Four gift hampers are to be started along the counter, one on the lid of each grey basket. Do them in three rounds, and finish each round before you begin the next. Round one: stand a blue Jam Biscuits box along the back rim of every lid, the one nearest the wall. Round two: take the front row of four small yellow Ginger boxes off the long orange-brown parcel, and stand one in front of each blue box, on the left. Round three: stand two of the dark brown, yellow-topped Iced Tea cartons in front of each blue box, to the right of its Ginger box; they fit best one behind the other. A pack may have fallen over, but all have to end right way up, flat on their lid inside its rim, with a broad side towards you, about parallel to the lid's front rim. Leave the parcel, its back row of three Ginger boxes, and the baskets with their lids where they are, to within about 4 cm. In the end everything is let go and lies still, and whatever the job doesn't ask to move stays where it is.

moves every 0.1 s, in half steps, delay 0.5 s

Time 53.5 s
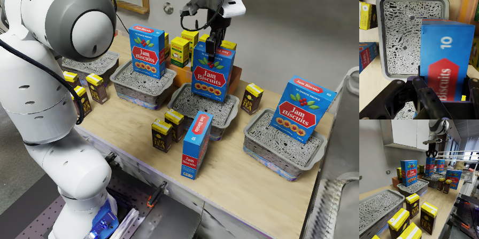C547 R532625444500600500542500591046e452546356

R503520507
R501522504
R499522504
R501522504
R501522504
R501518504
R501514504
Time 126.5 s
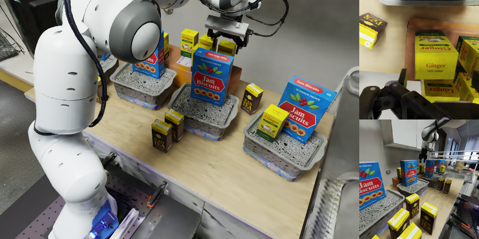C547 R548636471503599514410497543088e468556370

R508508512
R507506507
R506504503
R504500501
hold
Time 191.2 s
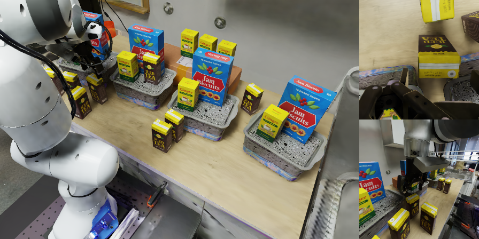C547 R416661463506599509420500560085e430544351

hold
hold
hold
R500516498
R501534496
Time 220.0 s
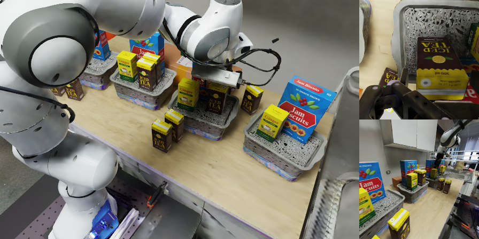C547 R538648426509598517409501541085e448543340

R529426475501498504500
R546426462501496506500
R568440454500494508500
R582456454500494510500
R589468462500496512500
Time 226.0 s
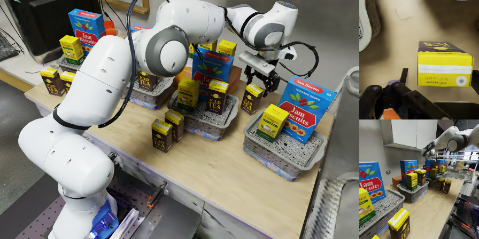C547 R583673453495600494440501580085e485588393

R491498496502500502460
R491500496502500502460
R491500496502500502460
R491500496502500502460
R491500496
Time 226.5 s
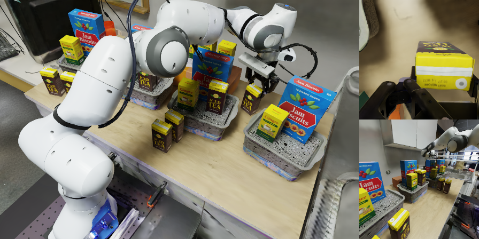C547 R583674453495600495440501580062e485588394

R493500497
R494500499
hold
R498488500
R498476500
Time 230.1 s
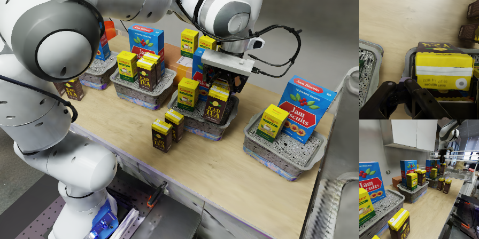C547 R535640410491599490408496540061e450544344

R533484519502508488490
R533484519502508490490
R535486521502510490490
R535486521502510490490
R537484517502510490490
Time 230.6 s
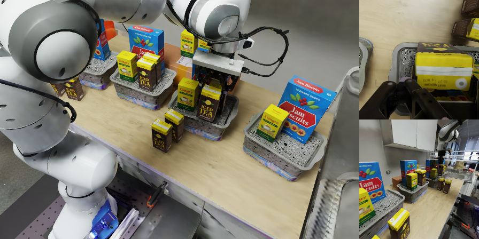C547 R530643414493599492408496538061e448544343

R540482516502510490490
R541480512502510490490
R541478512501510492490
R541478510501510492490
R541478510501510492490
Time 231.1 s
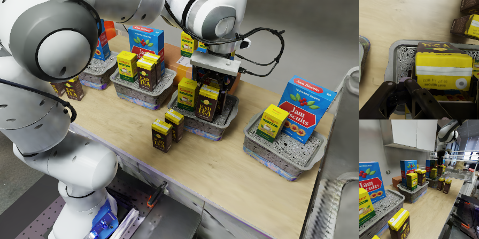C547 R529645416493599492407497538061e448544343

R539478509501508492490
R533482506499504494490
R522490504
R512498500
R502502498
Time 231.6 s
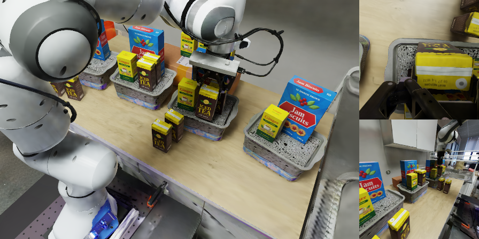C547 R529644417494600493408497539061e448544343

R499504496
R497500495
R497498495
R497498495
R497498495
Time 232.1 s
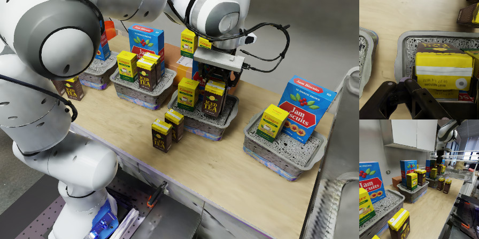C547 R534642418497600494409500542061e449544344

R494498497
R494498497
R494498497
R496498497
R496496499
R496496499
R498498500
hold
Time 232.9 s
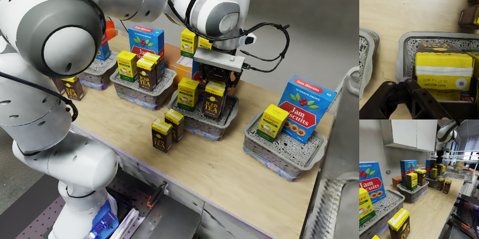C547 R534642418498600493409501541061e449544345

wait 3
R502506509498500502490
R506512520494502501490
R506522520494502501490
R509530518
R510534514
R512528512
R513526515
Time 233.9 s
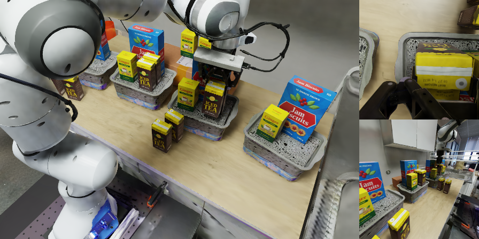C547 R534642418497600493409500541061e449544345

R513524515
R513526515
R512528514
R510530514
R510526512
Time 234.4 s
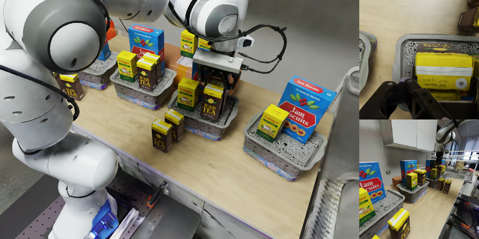C547 R533646418496599490409501541061e450544348

R508522512
R508516512
R506514511
R506514511
R504512509
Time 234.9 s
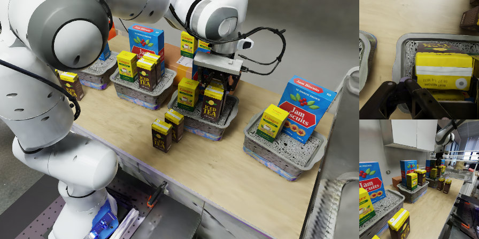C547 R534648419497599489409502541061e451545349

R503510507
R501506504
hold
hold
hold
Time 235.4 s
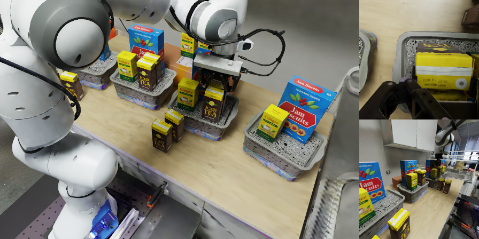C547 R535649420497599489409502541061e451545350

hold
hold
hold
R502500500500498500524
R502500500500498500524
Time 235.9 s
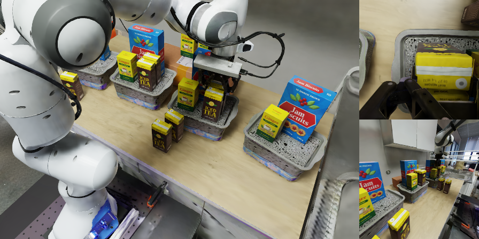C547 R535650420497599490409501542061e452545351

R502500500500498500524
R500500498500498500517
R498500500500498500507
hold
hold
hold
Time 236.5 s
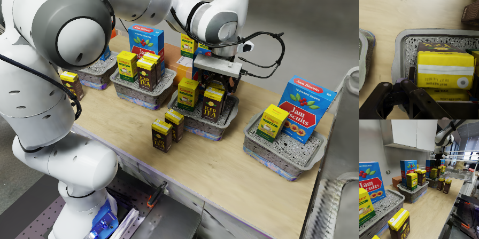C547 R535650420497600491410501543073e452545351

hold
hold
hold
hold
R500488498
R500476498
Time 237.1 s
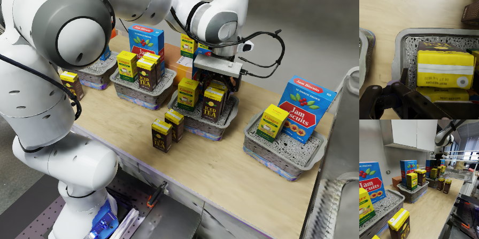C547 R535650421497600491409501542085e452545351

R493452495500502500500
R486432489500504498500
R463426481500508498500
R444426471501512494500
R424450461501516492500
R409476456503518493500
R399508452505518493500
R399530454507518493500
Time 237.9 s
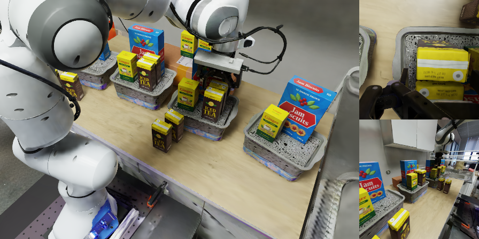C547 R534645421497600493409501542085e450544348

R404542459510518492500
R409554464510516492500
R415562468510516492500
R422564471510514492500
R444548475507512493500
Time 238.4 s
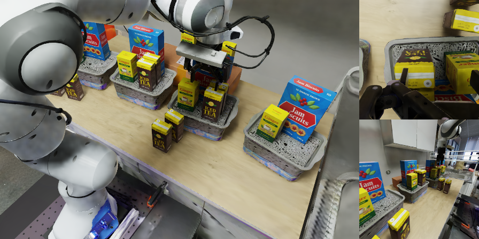C547 R522638418499600496413501549085e444543334

R455544479505510493500
R465540481505508495500
R470540484503508494500
R476536485503508494500
R484532489501506494500
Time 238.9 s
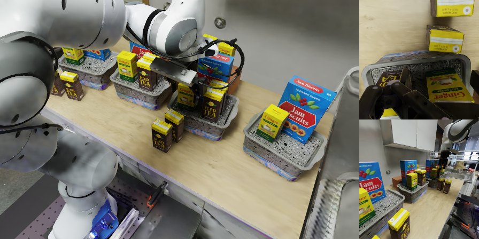C547 R506648414501600502417500556085e437545322

R490528490501506494500
R494524491501504496500
R498522489499504496500
R498520491499504496500
R500522492499504496500
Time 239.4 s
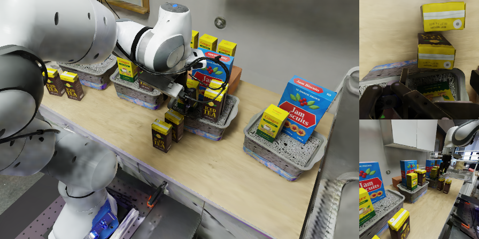C547 R500655412502600505419498558085e435546317

R501520492499504496500
R503516493499504496500
R503512493499504496500
R505508493499504496500
R505506493497504495500
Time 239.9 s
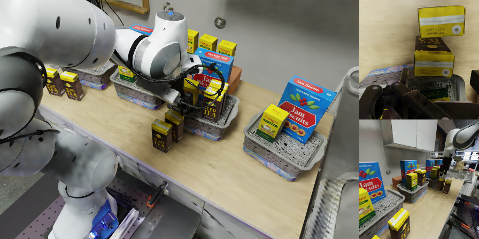C547 R498659412502600506419498559085e434546317

R505506493497504495500
R505506495496504497500
R503504496
R502504498
hold
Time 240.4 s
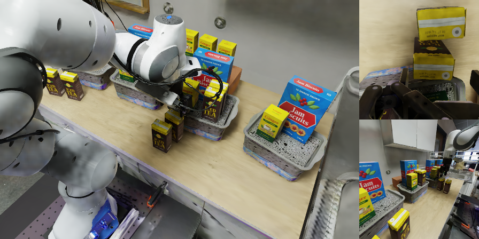C547 R497661412502600507419498559085e434546317

hold
hold
hold
hold
hold
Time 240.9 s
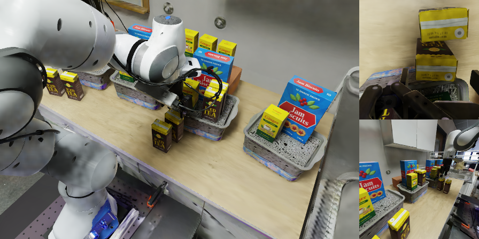C547 R498661411504600505420500560085e434546317

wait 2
R500516500
R500534500
R500552500
R498562498
R498558498
R498550498
R498532498
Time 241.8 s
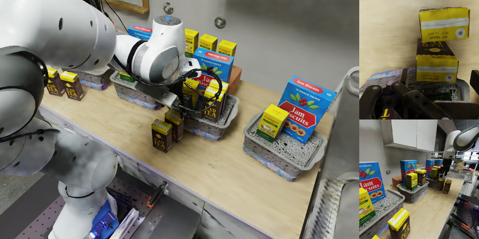C547 R498662411504600505420500560085e435545318

R498518498
R498508500502498500460
R498502500502498500460
R496500499502498500460
R496500497502498500460
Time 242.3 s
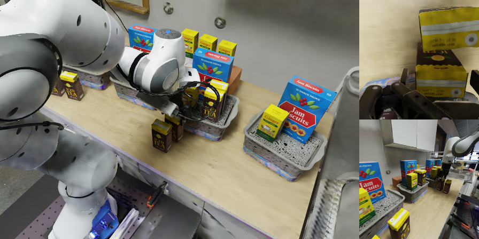C547 R498671411504600505420500560085e438544324

R496500499502498500460
R496500499500498500460
R496500499500498500460
R496500499500498500460
R496500499
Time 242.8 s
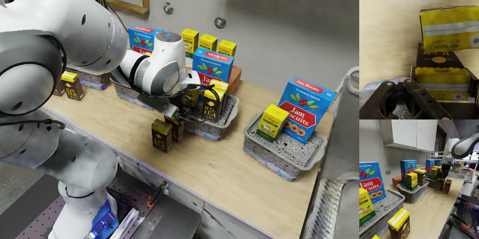C547 R499673411504600505420500561062e439544326

R496500499
R496500499
R496500499
R498490498
R501478496
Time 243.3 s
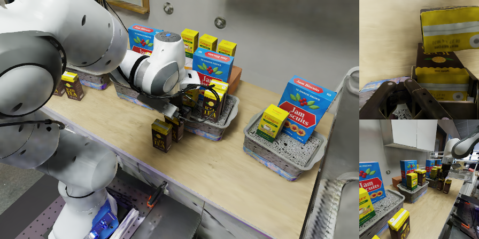C547 R499673411505600505420500560062e439544325

R517460485
R533444476498502500490
R565422455496502497490
R593406438495502495490
R601406430495502495490
R597412427495502495490
R584422431495500495490
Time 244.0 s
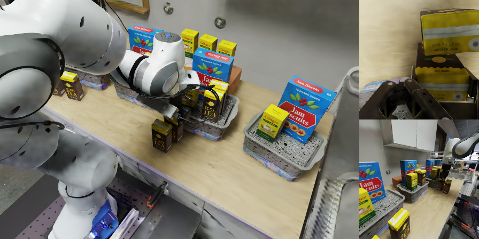C547 R498672410504600505420500560061e438544324

R581430436495500495490
R585434439494500497490
R588436441494500497490
R596438445493502497490
R601442448493502497490
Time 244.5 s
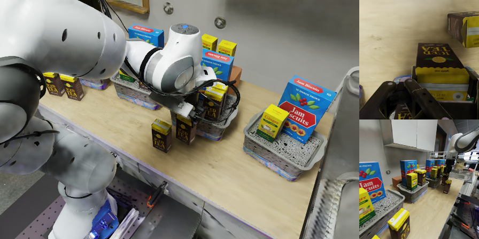C547 R511662400505600504420502560061e435546317

R603446450492504499490
R609450453492504499490
R614454457492504499490
R613454460492504499490
R615456465494504501490
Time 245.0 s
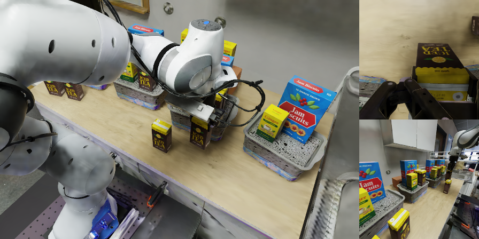C547 R523654390506600503420503559061e434547314

R614456467494506501490
R611456472495506503490
R611458474495506503490
R612458478495504503490
R612458480495504503490
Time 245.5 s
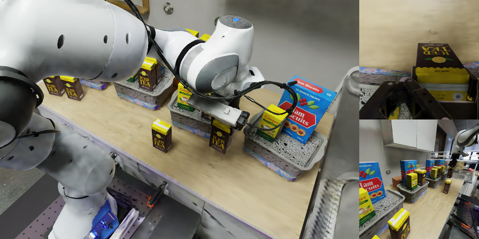C547 R539649381507600502420505560061e438546318

R613460485498504502490
R616460487498504502490
R614462489
R617466496498504502490
R620470500498504502490
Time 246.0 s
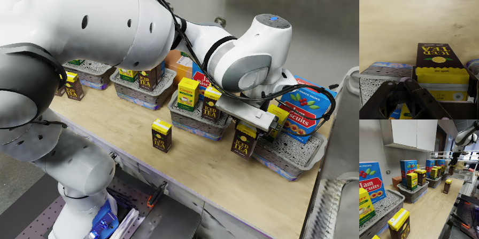C547 R555644374507600501422505562061e445544327

R621474505497504504490
R621480519
R620486533497502504490
R610496551500502502490
R596504561502500502490
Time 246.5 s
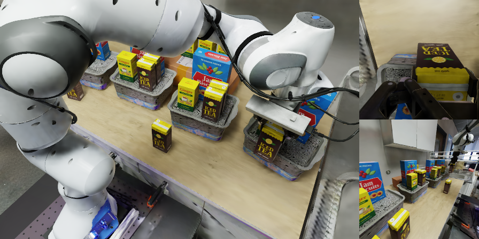C547 R572641369507600502424504564061e455545340

R582508562
R566508557503498505490
R555504551505498505490
R543500541505498505490
R536500535506498503490
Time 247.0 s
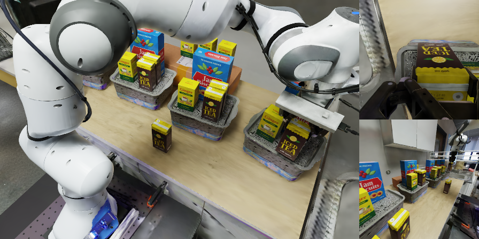C547 R589639371507600502426503567061e467550355

R530502534506498503490
R526504535506498503490
R524506535506498503490
R524506535506498503490
R524508535506498503490
